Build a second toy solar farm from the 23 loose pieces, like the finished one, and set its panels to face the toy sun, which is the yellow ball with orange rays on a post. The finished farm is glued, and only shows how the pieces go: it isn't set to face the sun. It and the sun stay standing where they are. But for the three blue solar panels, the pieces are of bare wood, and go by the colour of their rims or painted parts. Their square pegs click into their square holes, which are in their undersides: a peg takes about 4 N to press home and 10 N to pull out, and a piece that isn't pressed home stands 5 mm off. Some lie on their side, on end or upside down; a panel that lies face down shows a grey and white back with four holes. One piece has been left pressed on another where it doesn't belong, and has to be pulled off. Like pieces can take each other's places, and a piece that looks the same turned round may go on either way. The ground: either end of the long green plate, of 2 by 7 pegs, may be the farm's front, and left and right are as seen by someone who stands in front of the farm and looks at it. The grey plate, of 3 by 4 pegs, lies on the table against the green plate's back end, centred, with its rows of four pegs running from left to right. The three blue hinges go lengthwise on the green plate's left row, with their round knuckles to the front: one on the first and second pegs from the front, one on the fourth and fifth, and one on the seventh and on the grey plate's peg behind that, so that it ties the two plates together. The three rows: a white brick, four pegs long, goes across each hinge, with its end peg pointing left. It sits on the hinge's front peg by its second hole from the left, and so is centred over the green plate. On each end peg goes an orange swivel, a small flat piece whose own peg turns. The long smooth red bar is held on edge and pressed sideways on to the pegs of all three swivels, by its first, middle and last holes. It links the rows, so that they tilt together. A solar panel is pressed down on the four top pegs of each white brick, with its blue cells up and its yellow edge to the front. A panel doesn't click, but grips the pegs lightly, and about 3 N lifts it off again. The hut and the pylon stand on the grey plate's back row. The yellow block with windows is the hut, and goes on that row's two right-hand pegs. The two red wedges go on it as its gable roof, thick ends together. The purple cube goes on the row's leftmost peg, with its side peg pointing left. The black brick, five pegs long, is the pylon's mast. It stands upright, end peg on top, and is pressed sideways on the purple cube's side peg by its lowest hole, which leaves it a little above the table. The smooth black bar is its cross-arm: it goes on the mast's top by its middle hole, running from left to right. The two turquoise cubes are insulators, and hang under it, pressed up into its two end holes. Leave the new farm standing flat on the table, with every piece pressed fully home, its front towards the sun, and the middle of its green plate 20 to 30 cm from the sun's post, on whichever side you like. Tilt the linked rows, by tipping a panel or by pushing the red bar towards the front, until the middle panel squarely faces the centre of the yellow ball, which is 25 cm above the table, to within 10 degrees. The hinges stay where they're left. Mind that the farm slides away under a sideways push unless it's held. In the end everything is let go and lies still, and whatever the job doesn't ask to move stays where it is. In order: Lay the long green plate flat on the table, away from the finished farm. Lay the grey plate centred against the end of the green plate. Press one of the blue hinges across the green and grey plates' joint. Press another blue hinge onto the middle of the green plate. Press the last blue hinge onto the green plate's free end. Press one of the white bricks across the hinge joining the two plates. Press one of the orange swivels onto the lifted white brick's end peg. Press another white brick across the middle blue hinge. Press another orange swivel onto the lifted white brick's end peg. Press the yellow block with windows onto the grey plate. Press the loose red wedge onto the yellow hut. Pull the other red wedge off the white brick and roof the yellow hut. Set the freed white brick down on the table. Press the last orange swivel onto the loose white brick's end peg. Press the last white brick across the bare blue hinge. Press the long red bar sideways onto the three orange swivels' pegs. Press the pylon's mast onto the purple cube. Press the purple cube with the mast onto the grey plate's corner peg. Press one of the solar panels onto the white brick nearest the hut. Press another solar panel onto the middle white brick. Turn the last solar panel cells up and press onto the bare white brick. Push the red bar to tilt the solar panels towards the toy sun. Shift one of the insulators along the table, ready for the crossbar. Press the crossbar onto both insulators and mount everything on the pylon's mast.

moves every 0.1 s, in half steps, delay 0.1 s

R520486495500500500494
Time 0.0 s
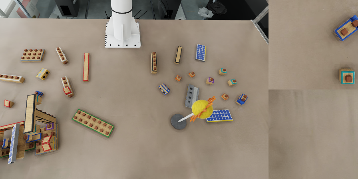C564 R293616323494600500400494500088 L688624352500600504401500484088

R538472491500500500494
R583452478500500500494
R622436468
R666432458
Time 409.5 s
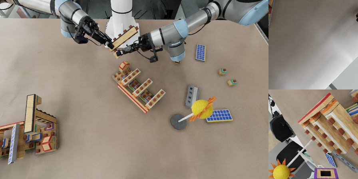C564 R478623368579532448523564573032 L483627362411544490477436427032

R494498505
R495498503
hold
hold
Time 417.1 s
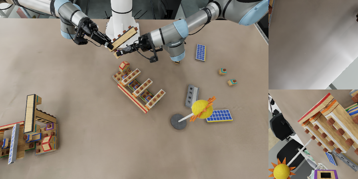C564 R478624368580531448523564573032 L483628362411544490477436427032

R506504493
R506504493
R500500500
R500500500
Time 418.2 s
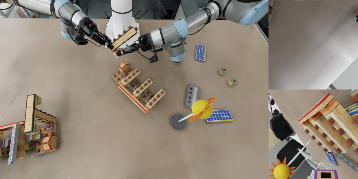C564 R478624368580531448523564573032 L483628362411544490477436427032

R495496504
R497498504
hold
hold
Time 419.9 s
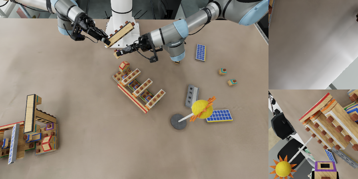C564 R474620372580530448523564573032 L483628362411544490477436427032

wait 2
R509506491498496496490
R516512483497492493490
R523516478496490491490
R527518474495490489490
R521514479496492491490
R515508484497494493490
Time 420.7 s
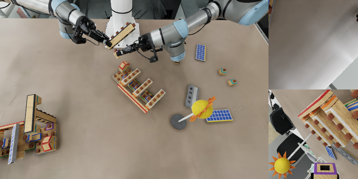C564 R476622370583527451523564573032 L483628362411544490477436427032

R508504489
R504502494
R503500496
hold
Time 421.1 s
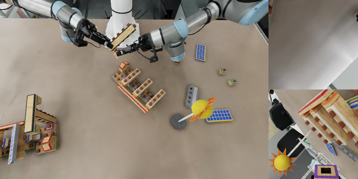C564 R477623369584525452523564573032 L483628362411544490477436427032

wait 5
R502502499
R502502499
R504502498
R504504498
R505504497
R504504498
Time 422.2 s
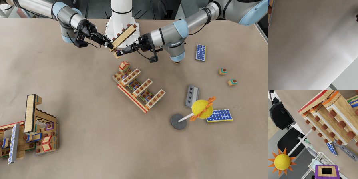C564 R478623368584524452523564573032 L483628362411544490477436427032

R503504496
R503504496
R505504496
R505504496
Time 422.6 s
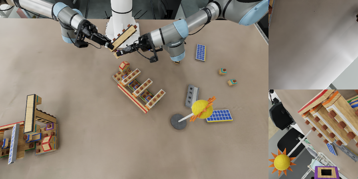C564 R478623368584524452523565573032 L483628362411544490477436427032

R505504496
R505504496
R500500500
hold
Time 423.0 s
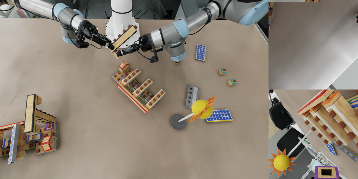C564 R479624368584524452523564573032 L483628362411544489477436427032

L499496503
L499496503
R496498502 L499496503
R495498504 L499496503
R494498505 L498496501
R494498507
R494498507
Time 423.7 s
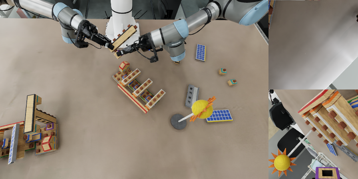C564 R478623368584524452523564573032 L483628363411544490477436427032

R496496506
R496496506
R495496504
R497498504
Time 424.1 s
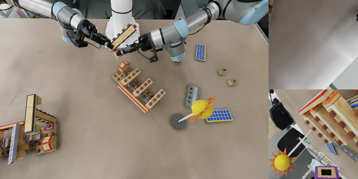C564 R478623368584524452523564573032 L483627363411544490477436427032

R497498504
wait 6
R502500499
R504500498503502501490
R505500497
R505498497
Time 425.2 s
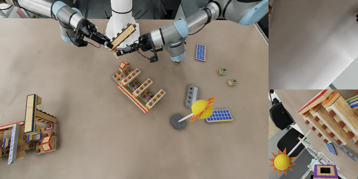C564 R477623369584525452523564573032 L483627362411544490477436427032

R507498497
R507500497
R505500497
R505500496
